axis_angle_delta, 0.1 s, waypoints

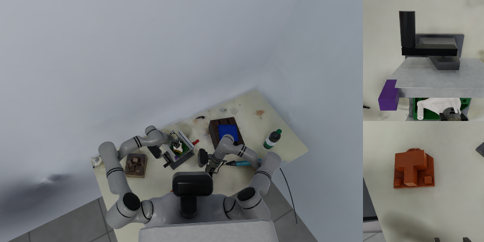R 235 -135 93, -20 21 -96, 98 -3 -21, 40. L 430 31 150, 29 -36 -88, 81 59 3, 24. Camera -146 48 1287, 54 -4 -84, -4 -100 2

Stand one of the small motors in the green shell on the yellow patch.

right position: -0.1 -0.1 0.0; rotation: -0.07 -0.65 -0.76 0.3; gripper: 4.0
left position: 0.0 0.0 -0.2; rotation: 0.99 -0.07 -0.16 0.5; gripper: 0.0
